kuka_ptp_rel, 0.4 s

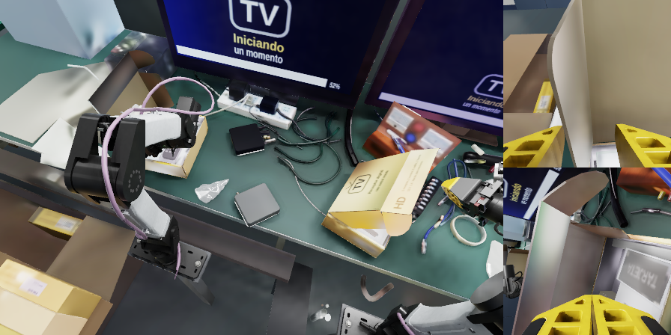R joints -33 89 66 -57 -65 -15, 322 -313 211, 55 72 -41, 10 -55 -83, 0. L joints 11 87 45 -33 -70 -72, 229 482 152, -9 94 -33, 100 8 -3, 35. Camera -123 -3 750, 52 20 -83, 35 -94 0

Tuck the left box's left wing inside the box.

R: PTP_REL {A1 -0.84, A2 2.13, A3 2.34, A4 -10.02, A5 0.40, A6 -9.01}
L: PTP_REL {A1 0.87, A2 -0.58, A3 -0.62, A4 2.63, A5 0.80, A6 3.20}
L: GRIP(36.1)
